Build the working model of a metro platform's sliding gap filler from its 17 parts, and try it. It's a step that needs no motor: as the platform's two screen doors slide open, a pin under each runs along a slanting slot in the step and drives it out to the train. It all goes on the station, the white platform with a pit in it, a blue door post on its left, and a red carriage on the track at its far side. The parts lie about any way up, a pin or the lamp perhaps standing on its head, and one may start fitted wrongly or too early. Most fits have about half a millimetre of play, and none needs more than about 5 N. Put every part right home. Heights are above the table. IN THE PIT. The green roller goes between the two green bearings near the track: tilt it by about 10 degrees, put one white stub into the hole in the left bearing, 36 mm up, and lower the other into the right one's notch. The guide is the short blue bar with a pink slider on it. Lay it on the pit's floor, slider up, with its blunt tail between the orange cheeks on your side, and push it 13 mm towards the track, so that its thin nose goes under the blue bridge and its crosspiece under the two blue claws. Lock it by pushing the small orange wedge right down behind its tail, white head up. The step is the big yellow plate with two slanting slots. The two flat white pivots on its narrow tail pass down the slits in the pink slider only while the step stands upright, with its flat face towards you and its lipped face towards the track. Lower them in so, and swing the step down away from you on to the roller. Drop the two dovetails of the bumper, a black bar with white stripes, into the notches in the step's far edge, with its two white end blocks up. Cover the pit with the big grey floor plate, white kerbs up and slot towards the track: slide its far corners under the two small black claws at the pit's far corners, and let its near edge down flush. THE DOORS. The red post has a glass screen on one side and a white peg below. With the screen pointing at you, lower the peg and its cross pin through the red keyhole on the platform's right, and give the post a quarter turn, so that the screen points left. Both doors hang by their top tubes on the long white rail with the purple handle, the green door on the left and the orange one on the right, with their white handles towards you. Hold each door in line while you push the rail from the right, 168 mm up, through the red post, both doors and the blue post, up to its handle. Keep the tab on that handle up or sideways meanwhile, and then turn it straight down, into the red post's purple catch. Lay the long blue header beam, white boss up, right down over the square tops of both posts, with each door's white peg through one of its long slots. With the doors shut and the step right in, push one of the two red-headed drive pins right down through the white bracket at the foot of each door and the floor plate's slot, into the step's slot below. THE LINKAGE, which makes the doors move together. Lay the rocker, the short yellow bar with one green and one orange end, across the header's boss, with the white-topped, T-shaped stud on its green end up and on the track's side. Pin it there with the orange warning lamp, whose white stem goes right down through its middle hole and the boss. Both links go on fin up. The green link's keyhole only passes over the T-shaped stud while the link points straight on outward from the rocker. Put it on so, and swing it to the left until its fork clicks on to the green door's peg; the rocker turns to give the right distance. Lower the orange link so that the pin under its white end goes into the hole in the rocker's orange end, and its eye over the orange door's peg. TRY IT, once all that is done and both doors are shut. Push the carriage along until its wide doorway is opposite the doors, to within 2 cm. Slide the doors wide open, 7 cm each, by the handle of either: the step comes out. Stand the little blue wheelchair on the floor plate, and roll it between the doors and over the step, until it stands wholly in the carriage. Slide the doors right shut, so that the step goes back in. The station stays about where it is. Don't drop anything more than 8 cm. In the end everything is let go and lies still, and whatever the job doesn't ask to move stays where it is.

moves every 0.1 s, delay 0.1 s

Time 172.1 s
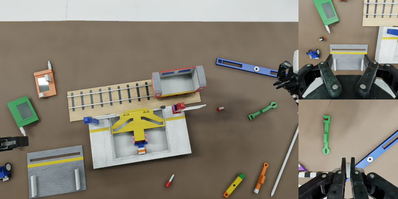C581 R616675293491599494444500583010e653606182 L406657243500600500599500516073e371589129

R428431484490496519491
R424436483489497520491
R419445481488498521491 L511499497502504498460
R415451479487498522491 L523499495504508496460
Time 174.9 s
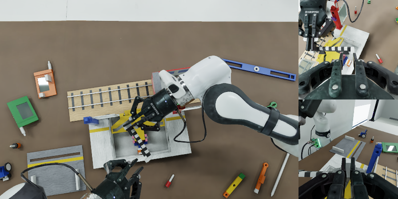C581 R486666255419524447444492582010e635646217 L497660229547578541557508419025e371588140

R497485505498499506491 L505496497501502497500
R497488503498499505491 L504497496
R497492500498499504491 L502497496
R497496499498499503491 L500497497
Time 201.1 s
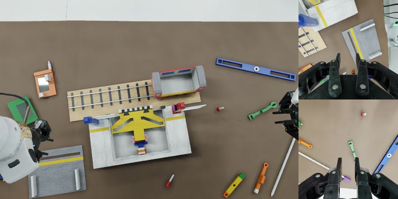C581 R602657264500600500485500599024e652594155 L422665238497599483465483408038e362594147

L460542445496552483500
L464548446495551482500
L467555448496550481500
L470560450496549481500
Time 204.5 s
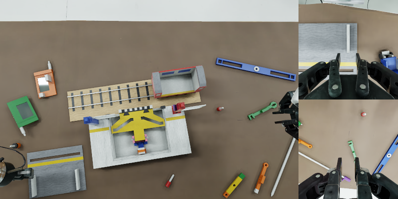C581 R602657264500600500485500599024e652594155 L390705210504597475401501485038e329639123

hold
hold
L502499501
L502499501
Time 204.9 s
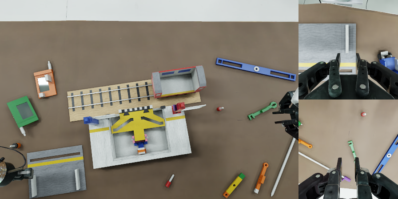C581 R602657264500600500485500599024e652594155 L390705210503597474401499485038e329638123

L502498501
L503499501
L503510498
L503521495501500500500
L503530492
L503535490
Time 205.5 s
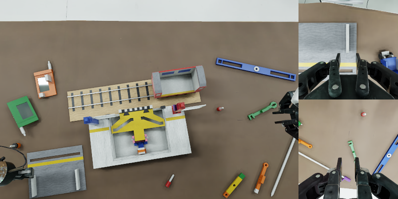C581 R602657264500600500485500599024e652594155 L390707210504597474401500485038e329639124

L503531489
L502525490
L501516492
L501510493
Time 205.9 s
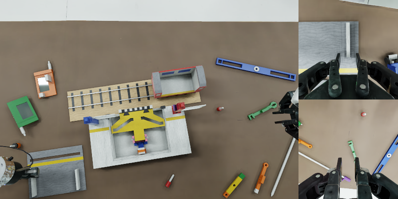C581 R602657264500600500485500599024e652594155 L391715209504596473401500486038e329640124

L500507495503499501500
L500506495503499501500
L500506495
L501506495
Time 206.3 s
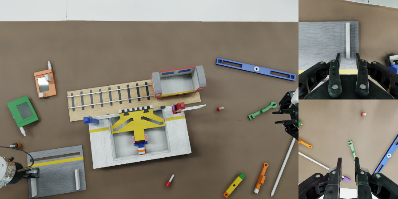C581 R602657264500600500485500599024e652594155 L391715208504596474401500486038e329640123

L501505495
L502503496
L502502498
hold
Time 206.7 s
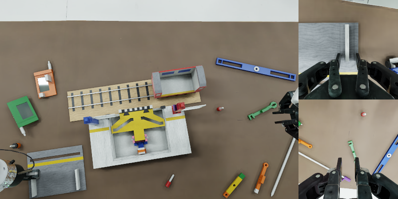C581 R602657264500600500485500599024e652594155 L391717207503597475401499486038e329640120

L502499502
L502499502
L502499502
L502499502
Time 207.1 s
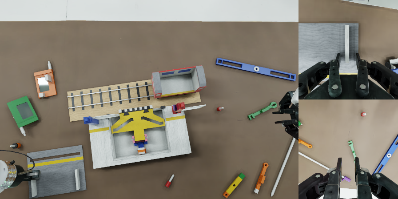C581 R602657264500600500485500599024e652594155 L391717207503597476401499485038e329640120

L502499502
L502499502
L502499502
L501499502
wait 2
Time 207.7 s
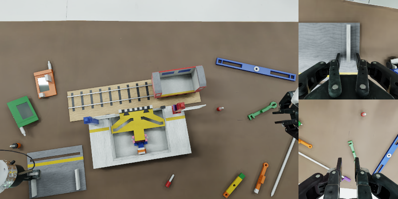C581 R602657264500600500485500599024e652594155 L391717207503597476401500485038e329641120

hold
L498500500
L498500500499500500462
L498500500499500500462
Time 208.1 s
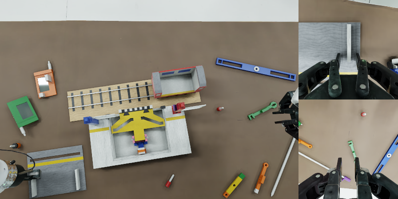C581 R602657264500600500485500599024e652594155 L391717207504597476401500485038e329642120

L499499500499500500462
L499499500500500500479
L500499500500500500491
L500500499500500500491
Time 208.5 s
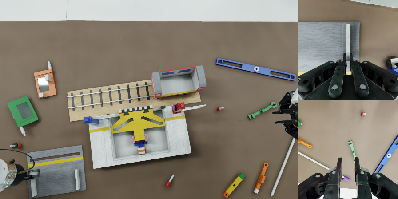C581 R602657264500600500485500599024e652594155 L391717207503597476401499485009e329642120

L500500499500500500491
L500500499
L500500499
L500500499
L500500499
L500500499
L500500499
L500500499
L500500499
L500490499
L500480499
L506464498
L512452496
L533449492
L551452488498500499491
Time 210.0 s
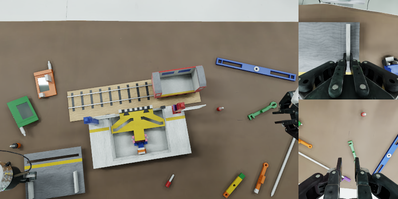C581 R602657264500600500485500599024e652594155 L393708206503597476401499485009e329640121

L571459491
L583466495497501500491
L589474505496501501491
L591479515496500501491
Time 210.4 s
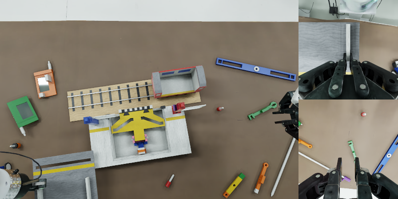C581 R602657264500600500485500599024e652594155 L415695203506597476401503485009e330636134

L589484527496500503491
L586487536496499504491
L583491544496499505491e562437593
L581494550496499505491e571443587
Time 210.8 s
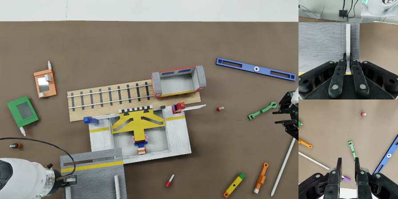C581 R602657264500600500485500599024e652594155 L440691210508596472401504485009e336627161

L578496558497499504491
L576497563498498503491
L568498565499498503491
L561497565500498502491
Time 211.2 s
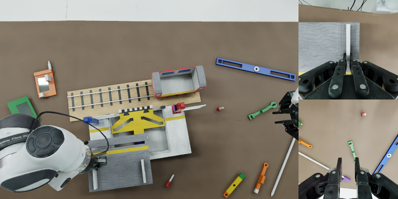C581 R602657264500600500485500599024e652594155 L459693223506595468401502486009e351620182

L548500555
L539502546
L525506530
L515508520
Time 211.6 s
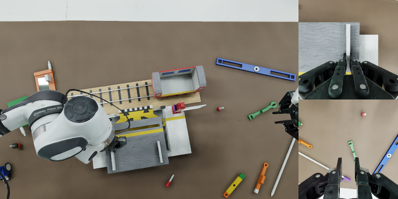C581 R602657264500600500485500599024e652594155 L472697237505594466401499484009e367618196

L508503513503501499491
L506497511504501499491e508489497
L505493510505501500491
L505492510505501500491
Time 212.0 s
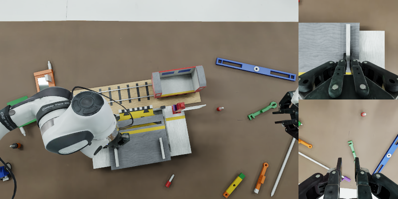C581 R602657264500600500485500599024e652594155 L474700238505593465401499483009e370619198

L505492510505501500491
L505492510505501500491
L505493510505501500491
L504494508504501500491
L502495504
L501497501
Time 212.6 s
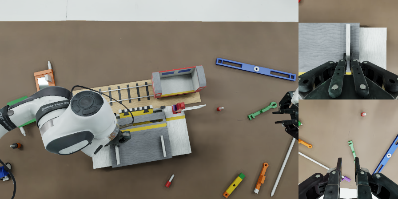C581 R602657264500600500485500599024e652594155 L475699241506595468401501484009e371617198

L501498499
L501499498
L501500497
L501500497
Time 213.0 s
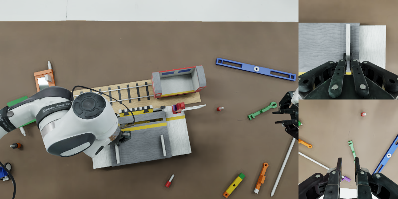C581 R602657264500600500485500599024e652594155 L475698242504595470401499484009e372615197

L501500497
L501501498
hold
hold
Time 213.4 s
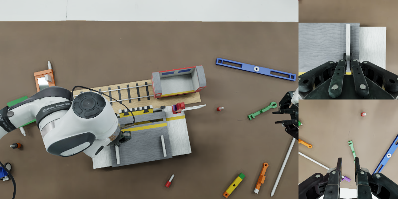C581 R602657264500600500485500599024e652594155 L475698241504595469401499484009e372615197

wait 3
L500502500499500501491
L499504500499500502491
L499505500
L499506500
L501506500
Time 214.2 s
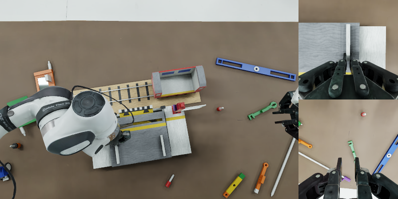C581 R602657264500600500485500599024e652594155 L474699241504595468401499484009e372615197

L501506500
L502505500
L502504500
L502503501
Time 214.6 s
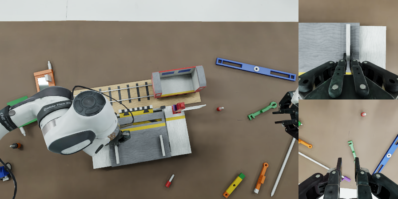C581 R602657264500600500485500599024e652594155 L474700241504595468401498484009e372616198

L502502501
L504502501
L505502501
L506501502
L506501503
L506501503
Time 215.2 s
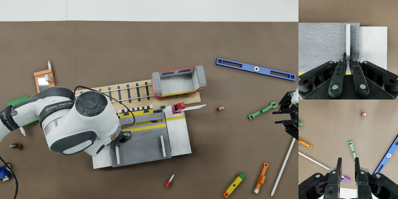C581 R602657264500600500485500599024e652594155 L475700241504595468401498484009e373616198

L505501503
L504501503
L504501503
L504500502
L504500502
L503500502
L502501502
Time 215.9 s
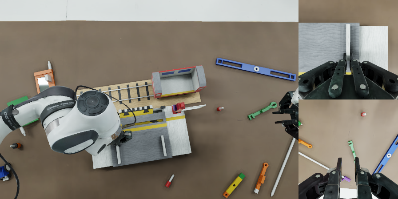C581 R602657264500600500485500599024e652594155 L475701241503595468401498484009e373616198

L501502502
L500503501
L500503501
L500503501
L500503501
L500502501
L500502501
L501502501
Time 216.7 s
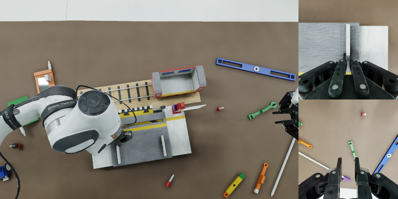C581 R602657264500600500485500599024e652594155 L475701241503595468401497485009e374616199

L501502501
hold
hold
hold
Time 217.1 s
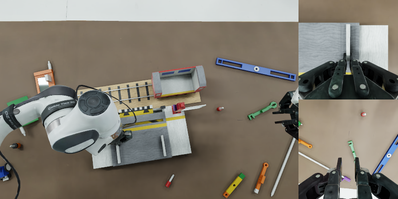C581 R602657264500600500485500599024e652594155 L475701241502595468401497485009e374616199

hold
L501501500
L501502500
L500503501501499499491
L500503501
L500503501
L501502500
L500502502
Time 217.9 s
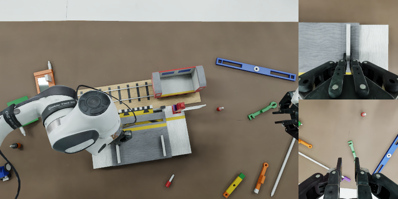C581 R602657264500600500485500599024e652594155 L475702241502595468401497485009e373617199

L500501505
L500501507501499498491
L500500509
L499499511
L499499513501498498491
L499499515
L499499517501497498491
L499498519501497498491
L499498521501497498491
L499498521501497498491
L499498521501497498491
L499498521501497498491
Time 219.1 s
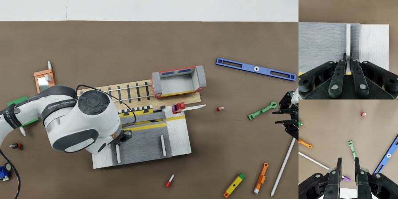C581 R602657264500600500485500599024e652594155 L475702242503595468401498484009e373617199

L499498521501497499491
L499498521501497499491
L499498521501497499491
L499498521501498499491
L499498521501498499491
L499498521502498499491
L499498521502498499491
L499498521502498498491
L499498521502498498491
L499498521502498498491
L499498521502498498491
L499498521502498498491
L499498521502498498491
L499498521502498498491
L500500500500500500491
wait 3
L500499500499500500491
L500497500498499500491
L501496500496499499491
L501495500495498499491
L501493500494498499491
L502492499493498499491
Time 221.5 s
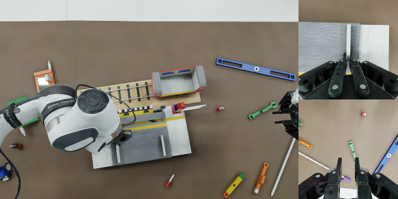C581 R602657264500600500485500599024e652594155 L475702242503594467401498483009e373618200

L501492500494498499491
L501493500495499499491
L501493499495500499491
L501493497496500499491
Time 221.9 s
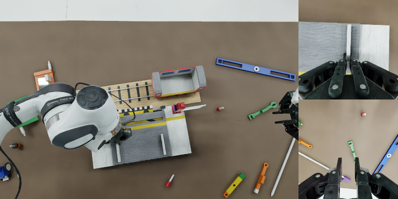C581 R602657264500600500485500599024e652594155 L475702242504594465402498481009e373618200

L501493497496500499491
L501494497496501499491
L500495498
L500496498
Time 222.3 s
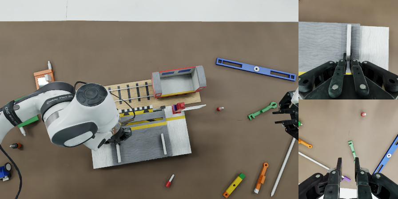C581 R602657264500600500485500599024e652594155 L475701242505592462402497480009e374618200

L500497498
L500498498
L500499498
L500499498
